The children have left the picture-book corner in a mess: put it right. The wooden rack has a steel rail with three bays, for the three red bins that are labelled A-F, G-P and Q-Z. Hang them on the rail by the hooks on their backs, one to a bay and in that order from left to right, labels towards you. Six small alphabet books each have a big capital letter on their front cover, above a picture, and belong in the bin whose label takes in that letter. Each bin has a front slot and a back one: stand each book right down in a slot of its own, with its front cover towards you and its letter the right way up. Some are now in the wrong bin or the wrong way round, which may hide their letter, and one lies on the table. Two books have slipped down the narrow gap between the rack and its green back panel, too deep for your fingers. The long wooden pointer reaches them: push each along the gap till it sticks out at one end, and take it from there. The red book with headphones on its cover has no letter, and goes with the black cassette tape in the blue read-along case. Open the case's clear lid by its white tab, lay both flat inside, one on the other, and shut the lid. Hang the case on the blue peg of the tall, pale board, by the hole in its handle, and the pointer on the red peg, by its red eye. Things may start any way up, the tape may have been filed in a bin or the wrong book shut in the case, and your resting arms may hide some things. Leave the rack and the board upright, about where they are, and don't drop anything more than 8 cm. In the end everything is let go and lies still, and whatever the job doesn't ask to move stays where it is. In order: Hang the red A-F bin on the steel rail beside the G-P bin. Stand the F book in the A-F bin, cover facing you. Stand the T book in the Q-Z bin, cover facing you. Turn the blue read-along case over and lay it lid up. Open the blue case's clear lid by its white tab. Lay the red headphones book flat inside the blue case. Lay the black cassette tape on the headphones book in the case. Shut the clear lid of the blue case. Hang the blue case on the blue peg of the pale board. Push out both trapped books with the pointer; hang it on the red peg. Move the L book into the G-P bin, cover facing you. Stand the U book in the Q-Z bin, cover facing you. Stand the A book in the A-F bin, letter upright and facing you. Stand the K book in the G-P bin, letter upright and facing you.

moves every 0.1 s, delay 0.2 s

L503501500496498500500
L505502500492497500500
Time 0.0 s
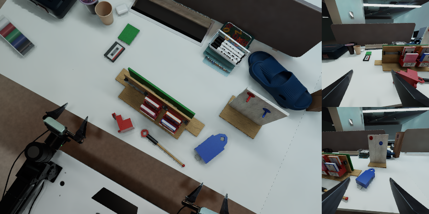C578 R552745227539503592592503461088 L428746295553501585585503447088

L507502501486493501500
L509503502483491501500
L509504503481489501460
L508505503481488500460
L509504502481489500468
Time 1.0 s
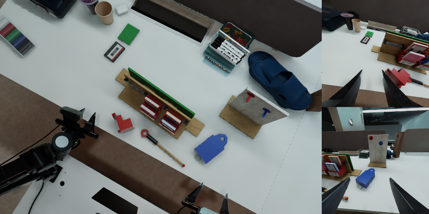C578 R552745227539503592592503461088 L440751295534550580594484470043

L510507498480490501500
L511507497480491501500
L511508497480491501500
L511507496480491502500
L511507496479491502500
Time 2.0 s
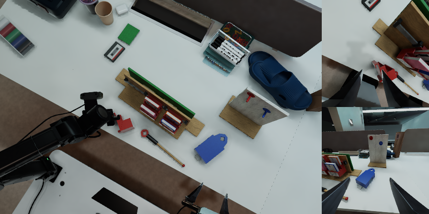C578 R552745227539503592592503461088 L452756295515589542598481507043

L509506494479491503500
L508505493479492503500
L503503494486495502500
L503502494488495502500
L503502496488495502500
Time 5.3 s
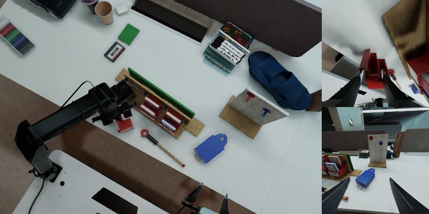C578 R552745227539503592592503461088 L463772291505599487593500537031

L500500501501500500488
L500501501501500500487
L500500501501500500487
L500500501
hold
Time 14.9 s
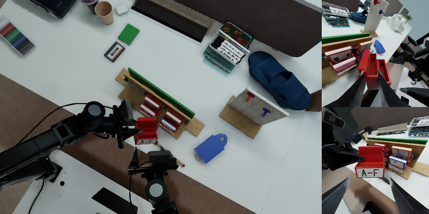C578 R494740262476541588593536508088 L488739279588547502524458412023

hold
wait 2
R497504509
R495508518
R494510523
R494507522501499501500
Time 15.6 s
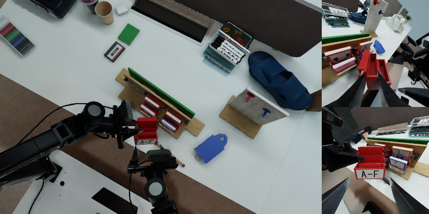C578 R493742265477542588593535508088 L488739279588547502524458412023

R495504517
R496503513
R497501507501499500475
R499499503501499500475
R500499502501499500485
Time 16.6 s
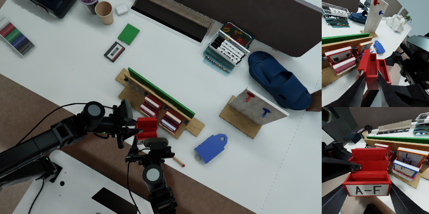C578 R491745272475542587593536509076 L488739279588547502524458412023

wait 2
L500500501500500501519
L500501501500500501519
L490496500500500501515
L480494501
L470490503500499502500
L465491505500498504500
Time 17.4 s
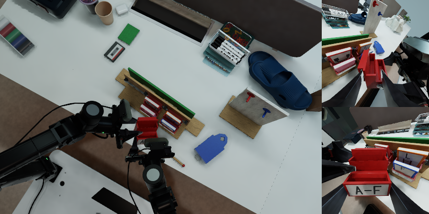C578 R491745272476541588593536509076 L485736279589545502523458412041

L471496504499499504500
L472497508500497506500
L470497514501494508500
L468496517502492508500
L468497519502491509500
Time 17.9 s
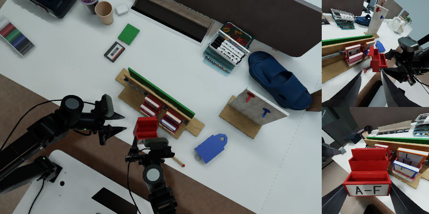C578 R491745272476541588593536509076 L472730283587548507529460413041

L467499520502490510500
L467498520502491510500
R495499503501502498490 L467499520502491510500
R490499506501505497490 L467499520502491510500
R490498508502506497490 L470500518501492509500
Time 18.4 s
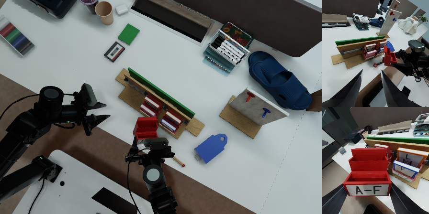C578 R490745272476541588593536509076 L457725293580555522545469416041

R484493512504510496490 L473501516501493508500
R476491516505514495490 L475501515500494507500
R476490513505512496490 L480502511500495506500
R479492515505514495490 L485503507499497505500
R479494519506517493490 L487503505498499504500
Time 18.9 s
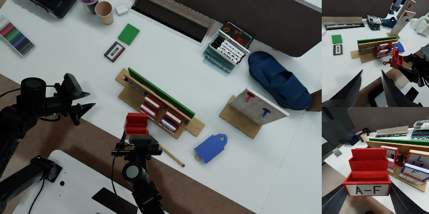C578 R479744277489539592596528500076 L446722301572560534557476421041

R483496514504514494490 L490503504498499503500
R486500516505515494490 L496505500
R487501522506518493490 L499505498
R488509527507519491490 L499505498
R492513528507519490490 L499505499
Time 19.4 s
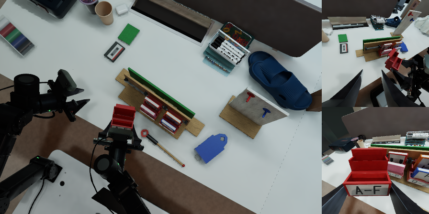C578 R468744286512531594597518482076 L443721303571562535558477422041

R503516530507520490490 L499505499
R507518528506518490490 L498505499
R509512520505514493490 L498505498
R513512520504513494490 L499505498
R514512520505513494490 L499505498
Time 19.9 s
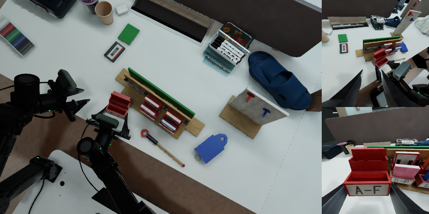C578 R465754299537519591592508462076 L443721303571562535558477422041

R515515519504512494490 L499505498
R512510510502508495490 L498505499
R509505508502506497490 L498505499
R508503508502506498490 L499505498
R510507508501506497490 L499505498
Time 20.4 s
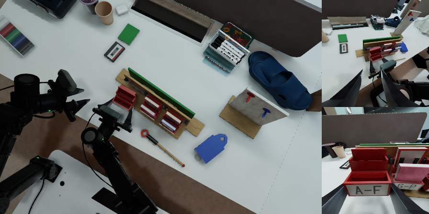C578 R469760307548511587587504451076 L443721303571562535558477422041

R510507507500506497490 L498505499
R508504505501505498490 L498505499
R505501503501504498490 L499505498
R506502503501504498490 L499505498
R506502504500504498490 L498505498
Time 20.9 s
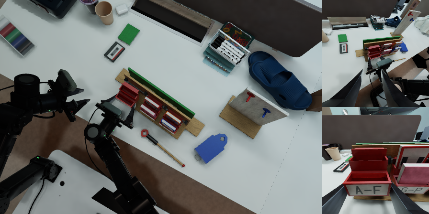C578 R471763311553507584584503446076 L443721303571562535558477422041

R507503505500504498490 L498505499
R506502503500504498490 L499505499
R504501501 L499505498
R503499500 L498505498
R502498500 L498505499
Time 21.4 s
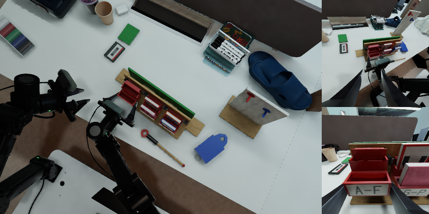C578 R473764313556505582582502443076 L443721303571562535558477422041

R502499499 L499505498
R502499499 L499505498
R502499499 L498505499
R502499499 L498505499
R502500499 L499505498
R502500499 L499505498
L498505498
L498505499
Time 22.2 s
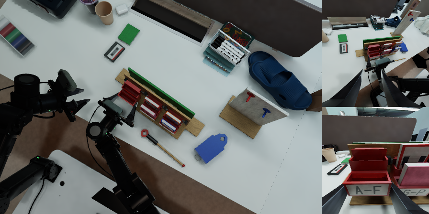C578 R473764313557505582582502443076 L443721303571562535558477422041

L499505498
L499505498
L498505499
L498505499
L499505498
L499505498
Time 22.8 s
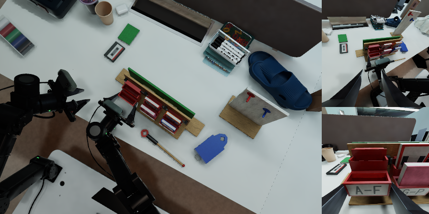C578 R473765312558505582582501442076 L443721303571562535558477422041

L498505499
L498505499
L499505498
L499505498
L498505499
L498505499
L499505498
L499505498
R503503504 L499505498
R505506507 L498505499
R505511506 L498505499
R502516504 L499505498
R500512502 L499505498
R500510502 L498505499
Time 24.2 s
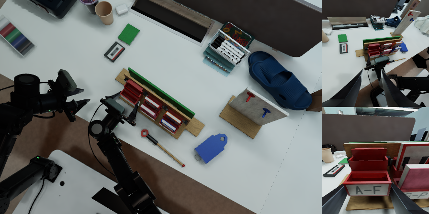C578 R475766314558505581581501442076 L443721303571562535558478422041

R500509502501499499490 L498505499
R500511502 L499505498
R501512502502499498490 L499505498
R501510502504499497490 L498505499
R501507501503499498490 L498505499
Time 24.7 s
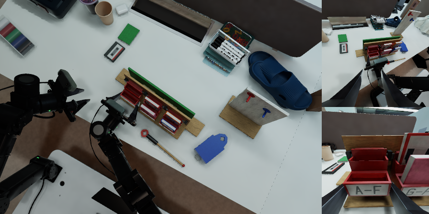C578 R475769314558504581581501442076 L443721303571562535558478422041

R500504501 L499505498
L499505498
L498505499
L498505499
L499505498
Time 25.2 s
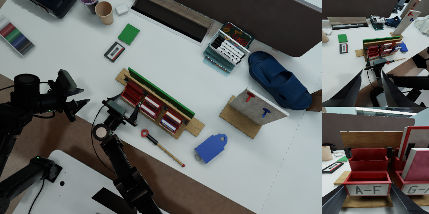C578 R475771314558500581581501442076 L443721303571562535558478422041

L499505498
L498505499
L498505499
L499505498
L499505498
L499505498
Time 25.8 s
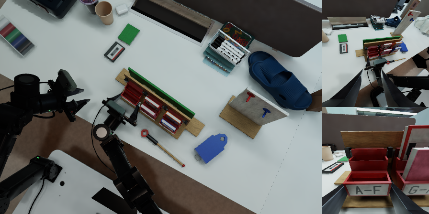C578 R475771315558500582582502442076 L443721303571562535558478422041

L498505499
L498505499
L498505498
L499505498
L499505498
L498505499
L498505499
L499505498
L499505498
L498505499
L498505499
L499505498
L499505498
L498505499
R500500500500500500514 L498505499
R500500500500500500511 L499505498
R500500500500500500509 L499505498
L498505499
L498505499
L499505498
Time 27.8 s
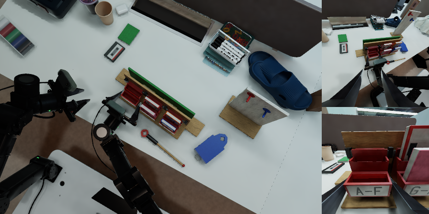C578 R475771315557500582582502443086 L443721303571562535558478422041

R494501490 L499505498
R488501482 L498505499
R486499476 L498505499
R487495476 L499505498
R504490474499500502500 L499505498
R518490471497500503500 L498505499
R518490479498500504500 L498505499
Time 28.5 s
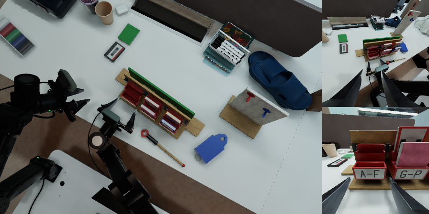C578 R471773305556501583583499444086 L443721303571562535558478422041

R519492479496499505500 L499505498
R522495475493498504500 L499505498
R525493474493498505500 L498505499
R526494474493497506500 L498505499
R527495473492497505500 L499505498
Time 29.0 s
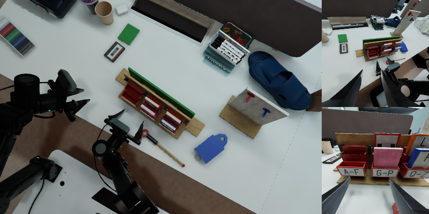C578 R481768293554511583584499446086 L443721303571562535558478422041

R527495473492497505500 L499505498
R527495473491497505500 L506507496499500501500
R527496473491497505500 L515509494
R527496472491497505500 L518509494500499500500
R527497472491498504500 L523513494499497500540
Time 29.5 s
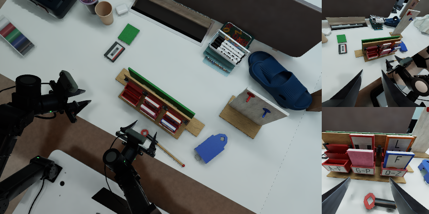C578 R494764281548526584587499451086 L446722301572561534556478420041

R527496473491498504500 L528517491499497501540
R528497473491497504500 L530519491499497501529
R519499481494498502500 L518514496499496501510
R518499481494498502500 L519514496500494503500
R521499478492498503500 L525517494501492505500
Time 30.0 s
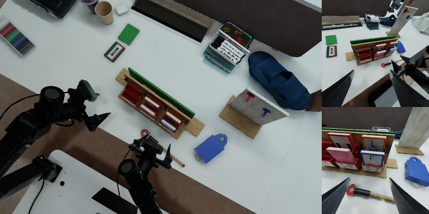C578 R506761270543539582589499454086 L459727296573560533556478420083

R527496474491498503500 L530521491501491506500
R519500480493499502500 L518515497500491504500
R519501480493498502500 L518515498501490505500
R522500477492497502500 L523517495502489506500
R527496473491497502500 L529520492503488507500
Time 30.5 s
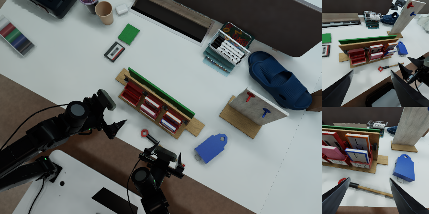C578 R514759262538548579590500457086 L470732292567563539562481423083

R518500480493497501500 L518512498503489505500
R518501479492497501500 L518511499503489505500
R522500476491497502500 L522513496503488506500
R527497473491497502500 L528519492503488507500
R518502480492497501500 L516514497503490506500
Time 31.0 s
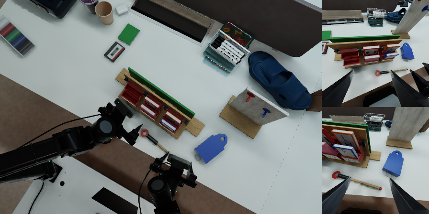C578 R524756253532557576592501460086 L483739288557566548571489431083

R516503479492497501500 L515513497503491505500
R520501476492497502500 L521514495503491506500
R523498474492497502500 L525518492503492506500
R515500481493497501500 L514514496503493506500
R511500485494497501500 L510510498503494504500
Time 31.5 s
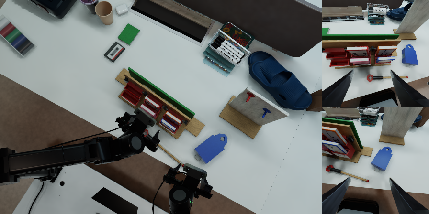C578 R536754242527566570593501463086 L498746282547568556579496439083

R511500487496498500500 L509509498502496503500
R511499487497498500500 L509510497502497503500
R508499489497498500500 L507508499502497503500
R506500491497498501500 L505507500503497502500
R504500494 L501506502502497503500
